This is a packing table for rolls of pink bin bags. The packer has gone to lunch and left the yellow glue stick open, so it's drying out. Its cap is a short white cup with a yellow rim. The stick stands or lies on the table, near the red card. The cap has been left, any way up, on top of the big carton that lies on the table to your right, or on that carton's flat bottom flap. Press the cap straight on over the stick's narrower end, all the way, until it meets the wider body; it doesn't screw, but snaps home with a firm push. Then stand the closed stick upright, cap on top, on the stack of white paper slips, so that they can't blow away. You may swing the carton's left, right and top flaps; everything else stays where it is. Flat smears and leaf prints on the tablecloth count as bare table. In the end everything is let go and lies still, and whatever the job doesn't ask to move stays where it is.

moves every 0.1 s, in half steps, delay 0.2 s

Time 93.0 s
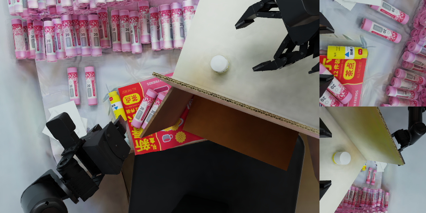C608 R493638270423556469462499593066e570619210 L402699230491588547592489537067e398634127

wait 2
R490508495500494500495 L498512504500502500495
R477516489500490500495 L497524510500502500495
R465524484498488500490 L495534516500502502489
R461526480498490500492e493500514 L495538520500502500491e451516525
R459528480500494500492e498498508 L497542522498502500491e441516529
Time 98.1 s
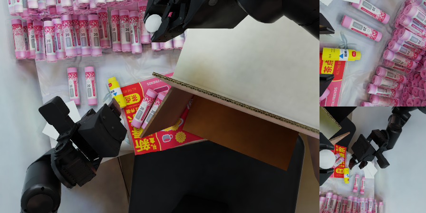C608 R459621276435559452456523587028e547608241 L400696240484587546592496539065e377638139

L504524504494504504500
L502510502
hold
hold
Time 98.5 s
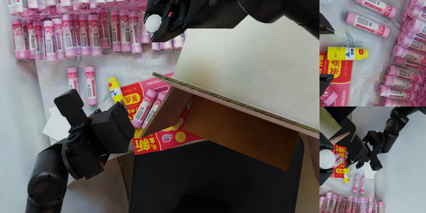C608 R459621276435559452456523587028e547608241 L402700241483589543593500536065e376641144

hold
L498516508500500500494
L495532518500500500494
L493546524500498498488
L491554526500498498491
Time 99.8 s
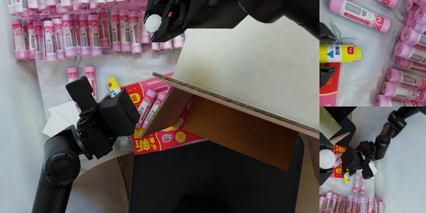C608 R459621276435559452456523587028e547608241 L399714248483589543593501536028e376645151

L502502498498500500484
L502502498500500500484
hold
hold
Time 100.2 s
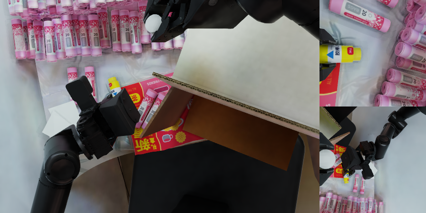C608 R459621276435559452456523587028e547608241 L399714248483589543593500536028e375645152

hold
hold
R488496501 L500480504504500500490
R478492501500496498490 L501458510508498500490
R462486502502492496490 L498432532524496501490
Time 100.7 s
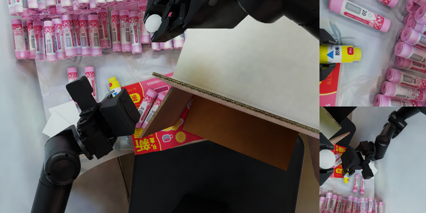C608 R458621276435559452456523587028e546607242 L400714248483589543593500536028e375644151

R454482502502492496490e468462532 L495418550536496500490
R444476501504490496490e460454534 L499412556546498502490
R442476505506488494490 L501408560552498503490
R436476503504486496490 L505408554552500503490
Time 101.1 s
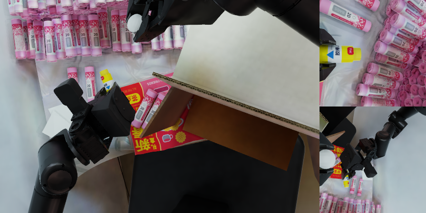C608 R451619276439560449453524585028e541603246 L399701255482579558592493537028e374643148

R436478503504488498490 L505406552552500505490
R436480503504490502490 L503402548552502507490e509494483
R436480503502490504490e451462519 L502402546552504507490
R436482503502494506490e455462516 L500402540551506509490
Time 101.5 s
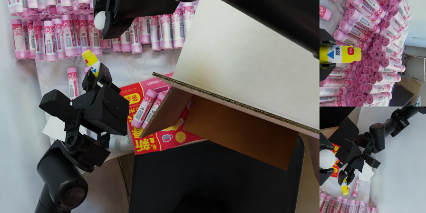C608 R439614276444563446447523581028e530597252 L400682267480551584593483533028e374640143

R438482505504496504490 L500398536551506511490
R438482501504498508490 L504394530551508515490
R434482502503500510490 L505392528549510517490
R436482503503506510490e464484504 L513396519549510519490e507512518
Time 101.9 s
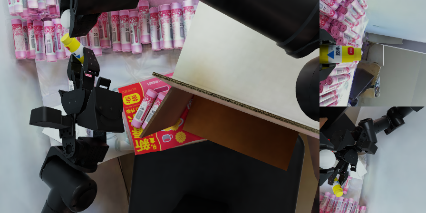C608 R427611277444562445442519579028e521592255 L400661275482515597596480521028e375640143

R434480502505508510490e470482504 L519394515549510519490e511516521
R444486501506510508490 L530414504541508518490
R446490497506512508490 L540422498539508516490
R464500496504510506490 L540444496527506511490
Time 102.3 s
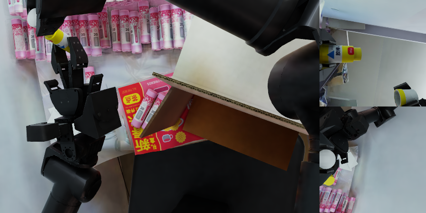C608 R414608278438559449445513582028e514590255 L404641278490480597599488508028e375642146

R478508493502506504490 L530460498516504505490
R492508496 L514476499508502502490
R496502496e506496502 L502488500
L498494500
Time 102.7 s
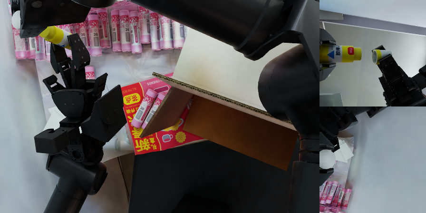C608 R408608277433559455450509586028e512591255 L411631277496464593600494502028e376644150

L498494500
L498492500
L498494500
L498494500
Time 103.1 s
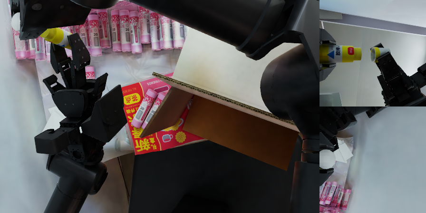C608 R408608277433559455450509586028e512590255 L411631277496464593600494502028e376645150

L498496502
L500496502
hold
hold
hold
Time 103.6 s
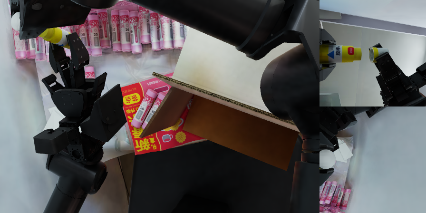C608 R408608277433559455450509586028e512591255 L411630277496463593600494502028e376645150

hold
R500506500496500502490
R498512500492500504490
R498518500494502502490
R500516498
R500516496
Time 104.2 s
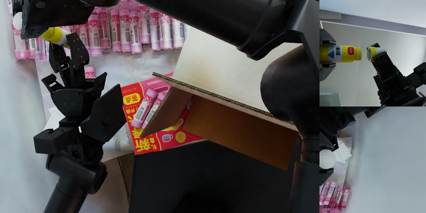C608 R408610277432556454451511586028e512592255 L411630277496463593600494502028e376645150

R502518498e508496502
R502522498e510494501
R502520498
R502524496
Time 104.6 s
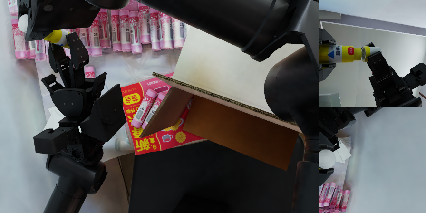C608 R408612277431556454451511586028e513593255 L411630278496463593600494503028e376645150

R502520496
R502518498
R502520498
R500518498
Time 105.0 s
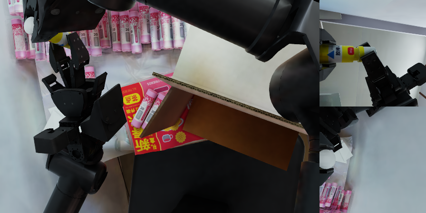C608 R408615276431556454450511586028e514593255 L411630278496463593600494502028e376645150

R500522498e504496500
R502522498e506494502
R504524498 L502496498
R504526498 L500494498
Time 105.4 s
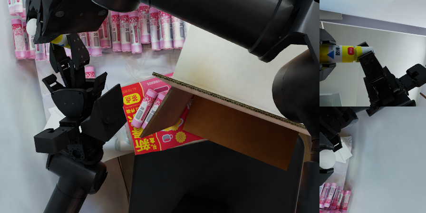C608 R408617276431555453450510586028e515594255 L411631278495464593600494503028e376645150

R504528498 L500494498
R504530498 L500494500
R504534498 L500494500
R504536498 L500492500
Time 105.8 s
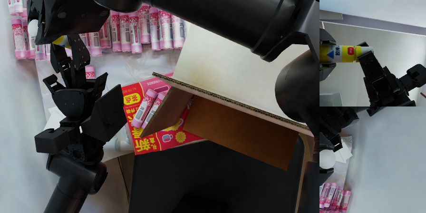C608 R408617276430555453450509586028e516593255 L411631277496464593600494503028e376645150

R504536500 L500494500
R504540500 L500494500
R500500500500500500490 L500494498
R500500500 L500492498
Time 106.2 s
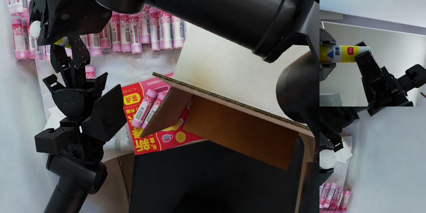C608 R408619276430554453449509586028e516594255 L411631278496464593600494503028e376645150

R502502500 L502492498
R502508502 L502500500
R504506502
R504506500
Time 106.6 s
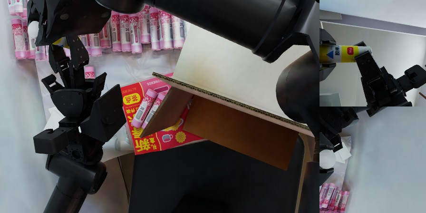C608 R408617275430554453449509586028e516594255 L411630277496463593600494503028e376645150

R504506500
R504504502 L500504500
R502506502 L498504502
R502496502 L498504502
R500486504 L498506502
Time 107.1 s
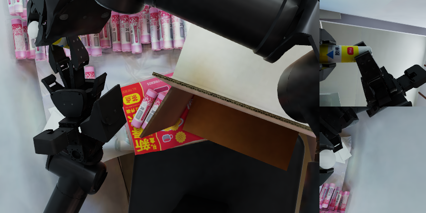C608 R408617275430554453449509586028e516594255 L411630277496463593600494502028e376645150

R500488502 L498506500
R500494502 L498510500
R500496502 L498512500
R500496502 L498512500
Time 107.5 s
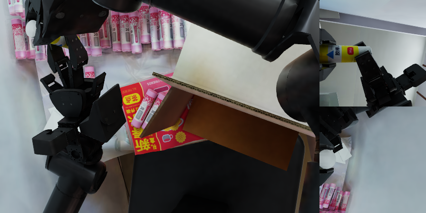C608 R408616275431555453449510586028e516593255 L411628277496462592600494502028e376645151

R500496502 L498512502
R500496502 L498510502
R500496502 L498510502
R500496502 L498510500
L498508500496498500517
L498508502496498500517
L500506500498500500514
R500508496 L500498500502500500505
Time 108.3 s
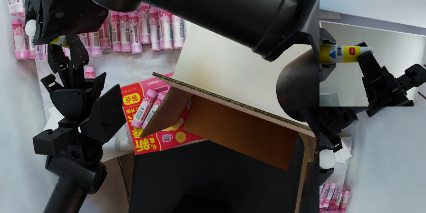C608 R408615276430555453450509586028e516593255 L411629277496463593600495502035e376645150

R500508496
R500506498
R500504498
R502502494510498501490 L500498502494500500506
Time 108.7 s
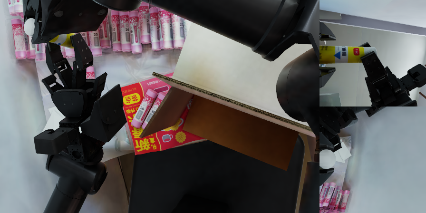C608 R408615276430555454450509586028e516592255 L411630277496463593600495503044e376644150

R501502488522498501490 L500496504490500499505
R501502482534498500490 L500492502484502499500
R501504476542498502490 L500492502480502499500
R503504474546496502490 L498488502480502499500
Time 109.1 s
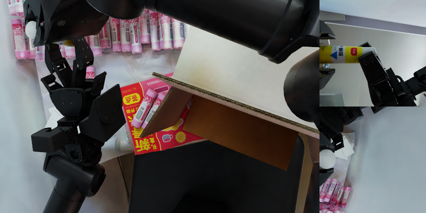C608 R408616275430559459450500586028e519592255 L411630278495469595600494503048e376644149

R503506474546494500490 L498486502482502499500
R501506480536496500490 L500488502486502501500
R501506484526498501490 L500490500488500501500
R504504492514500499490 L500494500494500500464
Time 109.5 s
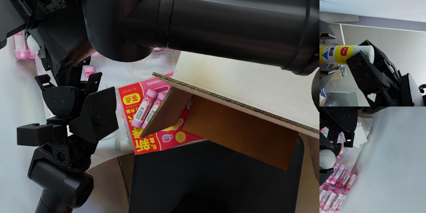C608 R408617271430568480448471580028e525591254 L411629279496483599600494503048e374642147

R502500496 L500494498500500500464
L500500500500500500473
L500500500500500500484
L500500500500500500484
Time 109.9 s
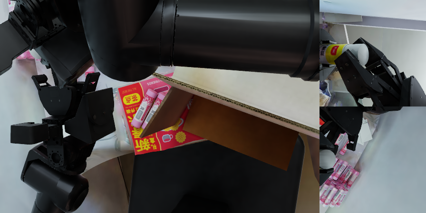C608 R408618269430570483448466578028e527590254 L411628279496486599600495503028e373642147

L500500500500500500484
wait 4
R500498502500500500523
R500498502500500500523
R500500500500500500518
R500500496500498500506
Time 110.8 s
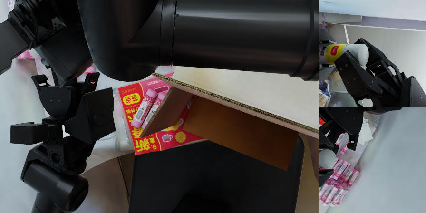C608 R408617270430570484448466578044e527590254 L411628279496486599600495503028e373642147

R500500496
hold
hold
R504498498500500500508 L484516495500494498490
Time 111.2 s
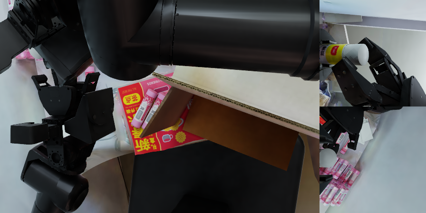C608 R408617270430570484448466578049e527590254 L411628279496486599600495503028e374642147

R506496500500500500508 L470530492500486498490
R508490502500500500506 L451550483498472496490
R510486503 L443558475500462492490
R512482503500500498500 L436574459495458488490
R514482503500502496500 L431584450493458488490
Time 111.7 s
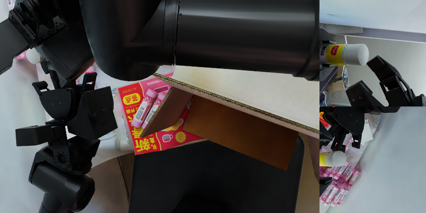C608 R410616270430570484447466578056e528589254 L402635276478486596597491521028e378642143

R512480505 L431586438491460488490e511490477
R514482505 L432586433489464489490e493488484
R514482507 L442582429489470491490
R514482505 L442580425488472493490
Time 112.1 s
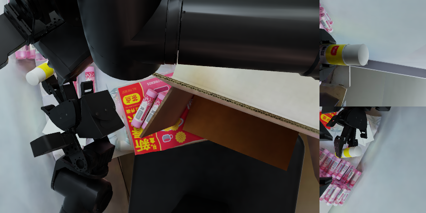C608 R412613271432571484447467578056e529587254 L387651264450493586586484548028e384640138

R514482505 L442580419486472493490e493480476
R514482505 L443576415484472493490e483480481
R514482505 L451572414482476493490
R514482503500498502500 L451570410480476493490
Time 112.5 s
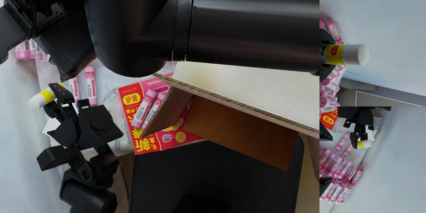C608 R415610272432571484448467579056e531585254 L377665251435503576575484564028e384637133

R516484503 L447568405478474493490
R516484505 L447564403476474493490e485470475
R514484503500500502500 L451558414474480491490e473470479
R512486501502500504500 L456550430476486491490
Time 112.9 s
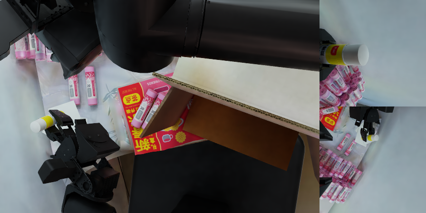C608 R418607272431571483447467578056e534584253 L365680230422519559559492580028e384632127

R510490501 L470542456484492495490
R508494502 L481536479492496498490
R504498500 L492522492
L496508498
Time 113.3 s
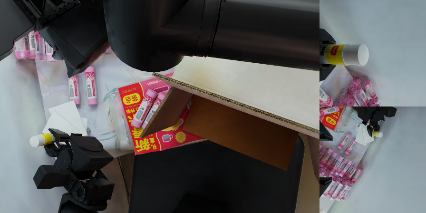C608 R420605273430570484448465578056e536584253 L359690220420529552554500584028e381628125

hold
hold
hold
hold
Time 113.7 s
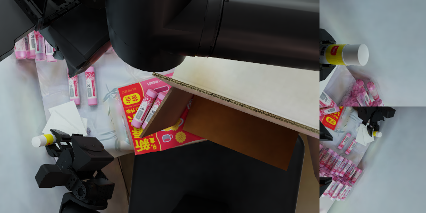C608 R421605273430570484448465578056e536584253 L358691220419530551554501584028e381629126

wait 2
L500504500
L500508500
L502512500502500502490
L502512500
L502514500e489506511
L502512500e485506511
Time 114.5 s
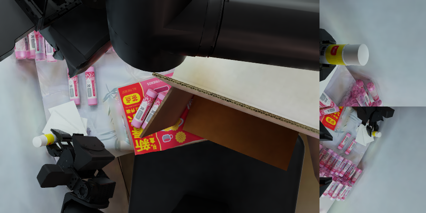C608 R421605273430570484448465578056e536584253 L358693220419528551553500585028e381630126

L502512500
L502512500
L500512500
L502512500
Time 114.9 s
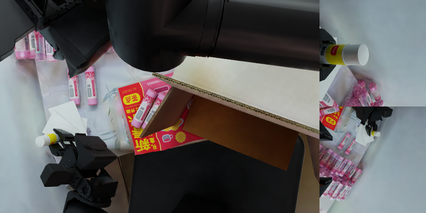C608 R421605273430570484448465578056e536584253 L358694220419528551553500585028e381631128

L502512498
L502512500
L500500500
L500500500500500500490
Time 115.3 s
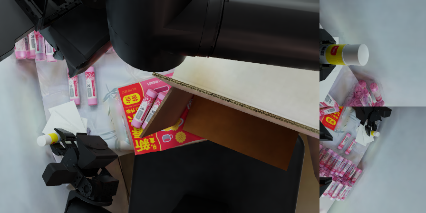C608 R421605273430570484448465578056e536584253 L358696220419527551553499585028e381632129

hold
hold
hold
L500502500500500500522
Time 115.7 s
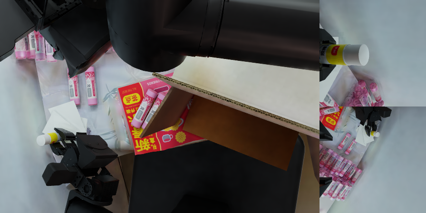C608 R421605273430570484448465578056e536584253 L358696220419527551553499585028e381632129

L500502500500500500522
L500500500500500500519
L500500500500500500506
hold
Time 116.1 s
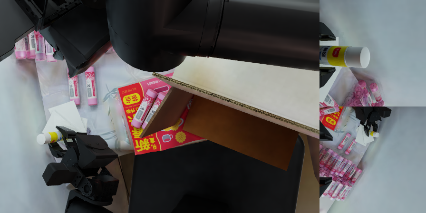C608 R421605273430570484448465578056e536584253 L358696220419527551553499585046e381633129

hold
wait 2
L512492491500500500517
L523484485500500500517
L541476474500500500512
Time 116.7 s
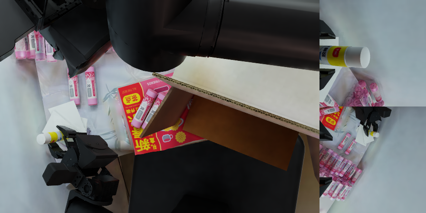C608 R421605273430570484448465578056e536584253 L358696220419527551553499585053e382632128

L550470469
L554468467
L550468467
L539476474
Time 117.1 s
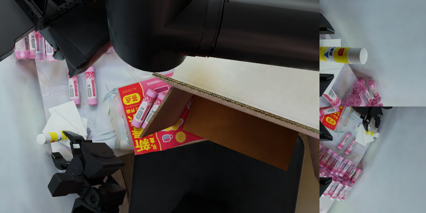C608 R421605273430570484448465578056e536584253 L367690215418526551553499585065e385629124

L529484480
L515492489
L506498496
hold
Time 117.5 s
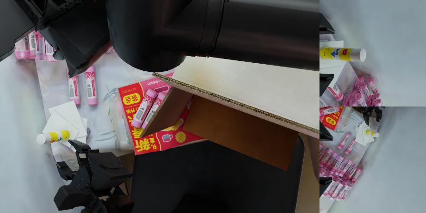C608 R421605273430570484448465578057e536584253 L373686211419527551553499585065e387626121

hold
hold
hold
hold
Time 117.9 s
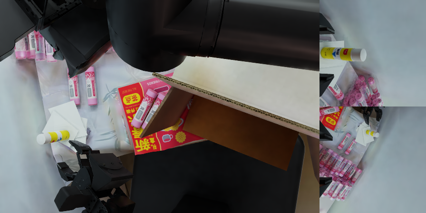C608 R421605273430570484448465578057e536584253 L373686211419527551553499585065e388626121

hold
hold
hold
hold
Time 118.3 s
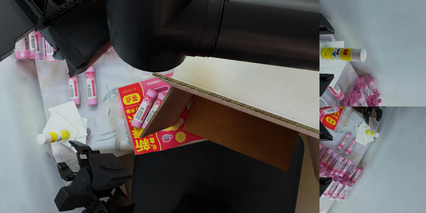C608 R421605273430570484448465578057e536584253 L373686211419527551553499585065e388626121

hold
hold
hold
hold
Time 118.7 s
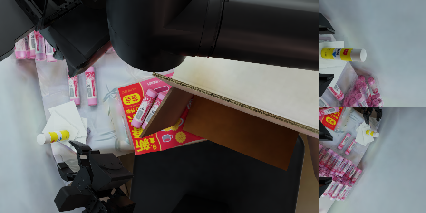C608 R421605273430570484448465578057e536584253 L373686211419527551553499585065e388626121

done
